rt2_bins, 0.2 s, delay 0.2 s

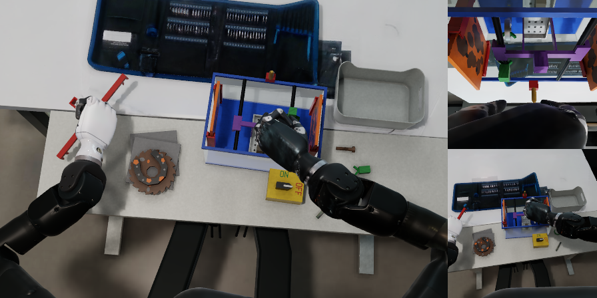R 498 -30 228, 71 4 -70, -6 100 -1, 40, tips -33 82 169, -36 143 179, -33 94 115, -52 95 112, -70 99 108. L 465 381 105, 41 58 -70, 89 -42 17, 16, tips 4 93 163, 5 135 175, 14 99 111, 32 102 111, 50 107 111. Camera 145 10 1279, 25 5 -97, 20 -98 0

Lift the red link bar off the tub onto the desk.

0 128 128 128 128 128 128 144 128 128 128 128 128 128 128 128 128 128 128 128 128 128 128 128 134 114 134 138 134 255 128 128 128 128 128 128 128 128 128 128 128 128 128 128 128
